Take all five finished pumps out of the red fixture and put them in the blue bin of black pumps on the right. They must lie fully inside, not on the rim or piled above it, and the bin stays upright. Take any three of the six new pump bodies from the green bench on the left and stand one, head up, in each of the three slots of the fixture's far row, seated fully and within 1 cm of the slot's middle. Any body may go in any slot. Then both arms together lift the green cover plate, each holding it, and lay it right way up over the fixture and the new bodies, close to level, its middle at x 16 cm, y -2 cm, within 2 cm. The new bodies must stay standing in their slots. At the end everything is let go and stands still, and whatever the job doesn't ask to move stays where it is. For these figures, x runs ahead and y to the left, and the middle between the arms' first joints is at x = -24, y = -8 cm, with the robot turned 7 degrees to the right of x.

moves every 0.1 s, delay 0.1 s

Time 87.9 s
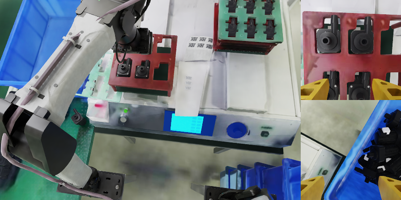C570 R610618256547586521537502407061 L477637334505594533600498491048

R484508532499493499500 L467486485508497501500
R485509532498493499500 L468486484508497501500
R486510532498493499500 L468488484507497501500
R486511532498493499500 L468489484507497501500
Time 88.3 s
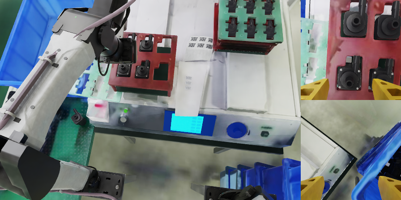C570 R603618269546584530552503414061 L466637328503593535600498496048

R485514533497492500500 L468490485507498501500
R485515533496492500500 L469490484507498501500
R482514531497493499500 L469490484507498501500
R479512530498493498500 L469491484507498501500
